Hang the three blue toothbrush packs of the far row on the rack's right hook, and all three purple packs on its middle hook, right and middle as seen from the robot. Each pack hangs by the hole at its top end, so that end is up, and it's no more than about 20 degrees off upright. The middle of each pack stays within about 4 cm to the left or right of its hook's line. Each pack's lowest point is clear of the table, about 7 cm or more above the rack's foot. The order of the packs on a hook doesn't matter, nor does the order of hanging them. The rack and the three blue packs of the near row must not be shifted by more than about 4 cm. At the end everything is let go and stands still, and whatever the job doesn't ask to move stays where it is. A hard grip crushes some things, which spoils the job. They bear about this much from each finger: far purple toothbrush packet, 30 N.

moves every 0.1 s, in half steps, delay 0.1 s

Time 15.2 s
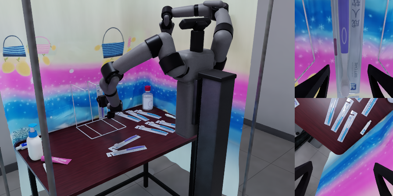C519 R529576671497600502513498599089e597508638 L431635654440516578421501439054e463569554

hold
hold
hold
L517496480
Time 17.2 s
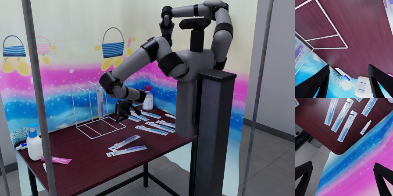C519 R529576671497600502513498599089e597508638 L457658624452586516527532409055e463578543

L532554453493454449500
L533552455494456448500
L533550455494456448500
L528558461494466461500
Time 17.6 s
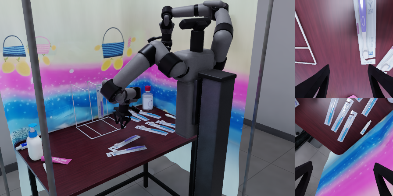C519 R529576671497600502513498599089e597508638 L463667618482598504563514423055e465585539

L524566468495474469500
L518566479497486482500
L509558492498496493500
L513530503
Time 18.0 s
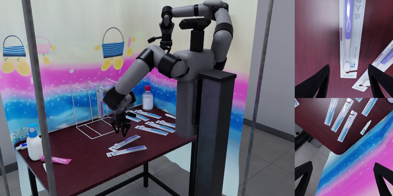C519 R529576671497600502513498599089e597508638 L465678612499600499576500435055e468592536

L508510506
L503500503
L502500504
hold
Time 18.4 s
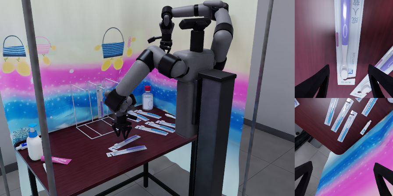C519 R529576671497600502513498599089e597508638 L466681612500600499576499435055e469594536

hold
L502516501503506500495
L500530500503506500495
L500530494498504499500
L501524496
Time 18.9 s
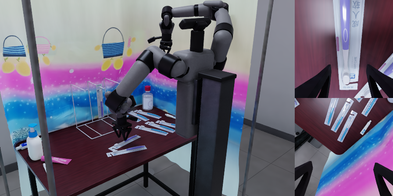C519 R529576671497600502513498599089e597508638 L466683613500600500573500432050e469595536

L500520503
L499520502
L498516499
L500512500
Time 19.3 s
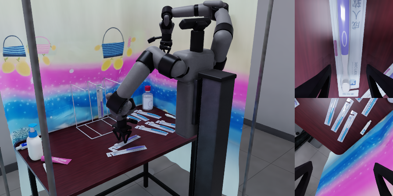C519 R529576671497600502513498599089e597508638 L466688612501600499573499432050e470597537

L499510502
L500512500
L498512499
L498510499
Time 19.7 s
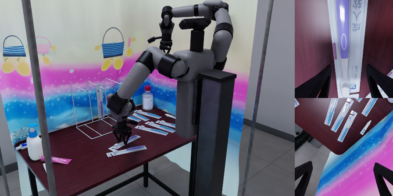C519 R529576671497600502513498599089e597508638 L466689613501600500573499432050e471598538

L497508500
L499508502
L500506500500500500495
L500502500500500500495
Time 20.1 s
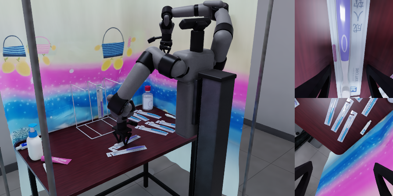C519 R529576671497600502513498599089e597508638 L466691613501600499573499432049e471599538

L498502499500500500492
L498502499500500500492
L498502499500500500492
L498500499500500500492
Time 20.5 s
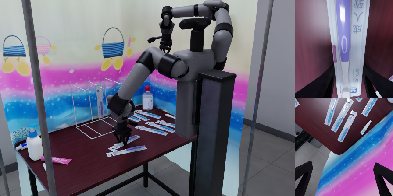C519 R529576671497600502513498599089e597508638 L466691613501600500573499432040e471599538

L498500499499500502495
L498502499499500502495
L498500499500500500506
hold
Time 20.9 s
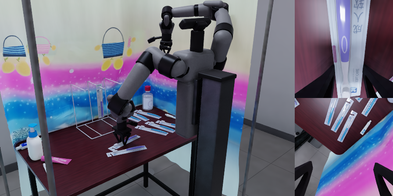C519 R529576671497600502513498599089e597508638 L466691613500600500573500431039e471599538

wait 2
L501476498
L500452500
L495424503501514511500
L482406506499526523500
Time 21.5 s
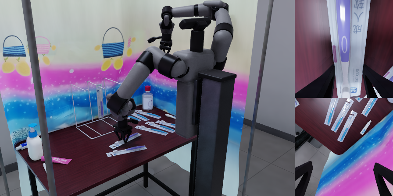C519 R529576671497600502513498599089e597508638 L467686613500600501571501430039e470596537

L476408513501542533500
L466418521502548538500
L470428519502552538500
L476428522502554538500
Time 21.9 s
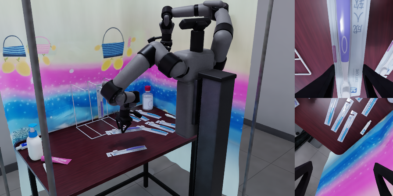C519 R529576671497600502513498599089e597508638 L464670616479598505546514412039e465583537

L472424521503554539500
L472424521502552541500
L473424522503552539500
L475424523503552539500
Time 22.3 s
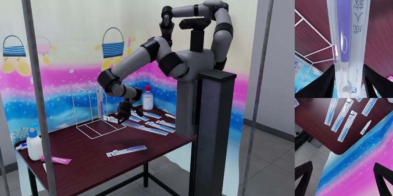C519 R529576671497600502513498599089e597508638 L461657621459589519505522403039e463571536

L475424523503554539500
L475424523503554539500
L476424522503552539500
L476424522503552539500
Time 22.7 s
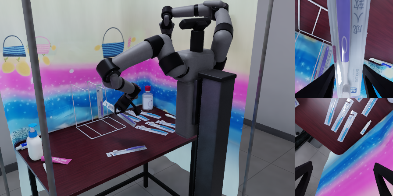C519 R529576671497600502513498599089e597508638 L457644626448576539462520410039e463559533

L480428520503552539500
L479428519505550538500
L476448519504538532500
L472462521505528528500
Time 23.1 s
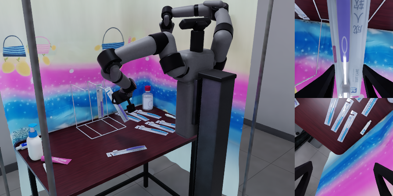C519 R529576671497600502513498599089e597508638 L455630631449561560429509431039e465550529

L473492522506514521500
L475510523508502515500
L487512518508498506500
L504506508
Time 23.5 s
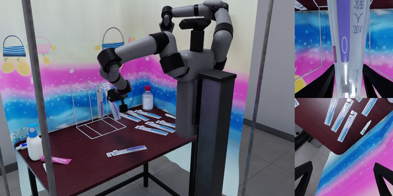C519 R529576671497600502513498599089e597508638 L448628634446551567422500437039e465549530

L500494503
L499492504
L497494503
L497494503
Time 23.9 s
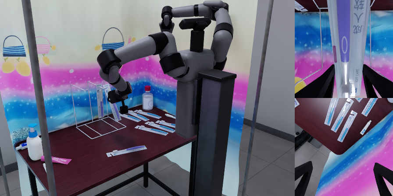C519 R529576671497600502513498599089e597508638 L449630635447552567422501437039e464551531

L497494503
L499496502
hold
L495502506503500503500
L489504509
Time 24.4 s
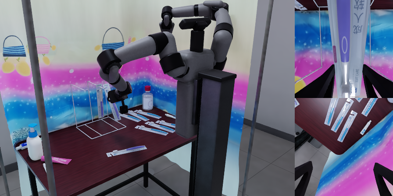C519 R529576671497600502513498599089e597508638 L449629635446550567422501437039e464551531

L494506508503502503500
L496510505
L498510506503502500500
L498510509
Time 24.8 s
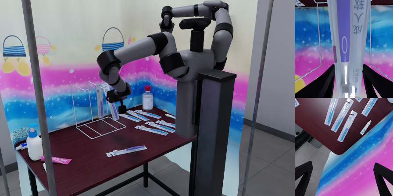C519 R529576671497600502513498599089e597508638 L447629636445548568423501437039e464552532

L499508507503502500500
L499508507504502501500
L499508507
L500508506
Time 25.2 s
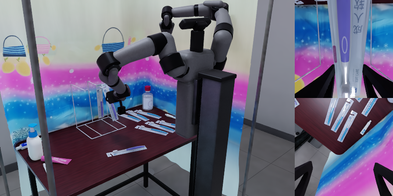C519 R529576671497600502513498599089e597508638 L445630638444546569422501437039e463554533

L502504504
L503502503
L504502501
L504504501
L504504501
L504502501
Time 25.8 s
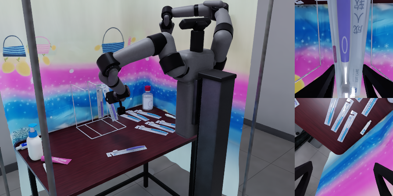C519 R529576671497600502513498599089e597508638 L445631638445545570422501437039e463555533

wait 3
L499504502
L495508503502502501500
L492508506
L492506506503500503500
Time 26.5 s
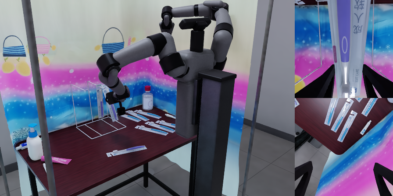C519 R529576671497600502513498599089e597508638 L445632638445545571422502438039e463555534

L494502510505502504500
L494506508
L492506506503500503500
L494504508
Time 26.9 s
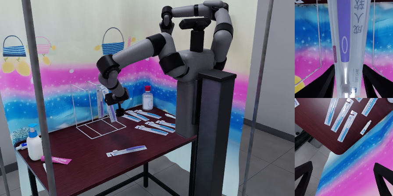C519 R529576671497600502513498599089e597508638 L444633640445543572421502439039e463557535

L496502507
L495502506503502503500
L494504508
L495504503
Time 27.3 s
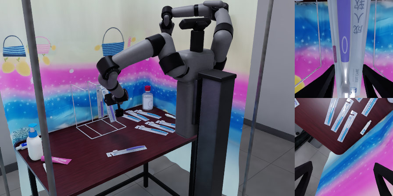C519 R529576671497600502513498599089e597508638 L443634641445541573421502439039e462559536

hold
hold
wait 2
L494502508506500505500
L487506515511500509500
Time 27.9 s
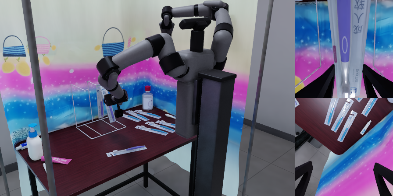C519 R529576671497600502513498599089e597508638 L442634642445540573421502439039e462560537

L486512520511500509500
L488510521509500508500
L485504521511500509500
L483504520511498509500
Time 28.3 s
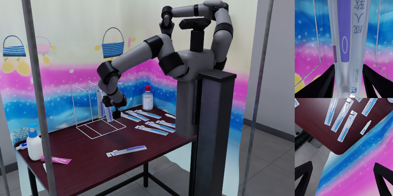C519 R529576671497600502513498599089e597508638 L439635646443530576420501440039e462565540

L484506518511498509500
L486504520512500508500
L483504520512500508500
L484506518511498509500e503516534
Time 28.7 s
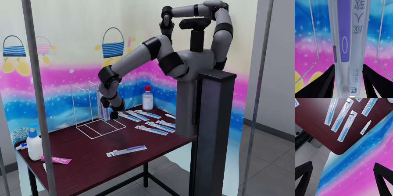C519 R529576671497600502513498599089e597508638 L435635649441520578420501440039e462571543

L494504513506500505517e502504528
L505504507500502500517
L496498502498498499512
L496500499
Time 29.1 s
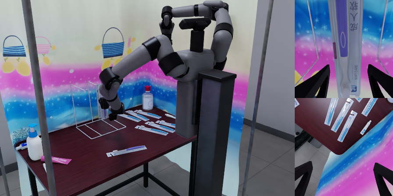C519 R529576671497600502513498599089e597508638 L434636651441515579420501440054e463573547

hold
hold
hold
L514498480
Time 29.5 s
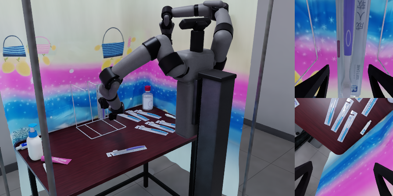C519 R529576671497600502513498599089e597508638 L434636651441515579420501440055e463572547

L529494459
L545498425496494492500
L544500401496486486500
L543516403492474469496e504458464
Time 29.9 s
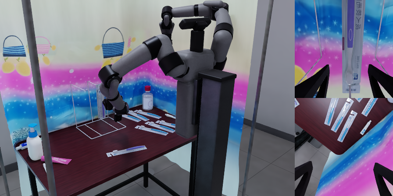C519 R529576671497600502513498599089e597508638 L443637643440520577422504438055e463569543

L534532413488464456500e504468474
L521536432486458451500
L519534440488458453500
L519546435486458451500
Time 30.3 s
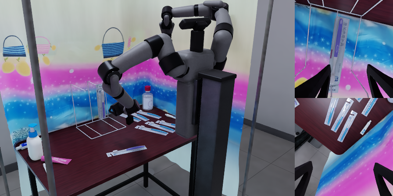C519 R529576671497600502513498599089e597508638 L452643627434546560442519421051e463564537

L520550433485460450500
L523556430483460449500
L524552431483460449500
L528552432486460449500
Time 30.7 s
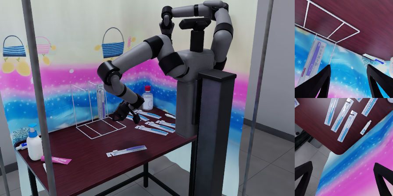C519 R529576671497600502513498599089e597508638 L456652616442573536475526407051e464563532

L530552431486460449500
L530554431484462447500
L530552434484462447500
L528550432485462450500
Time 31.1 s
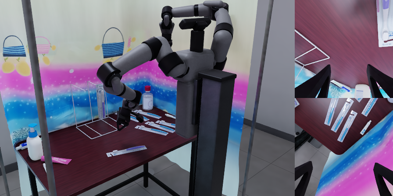C519 R529576671497600502513498599089e597508638 L462661605463591517506521402051e464564528

L531550432485462450500
L525558445487470460500
L513566456489478473500
L509564471493488486500
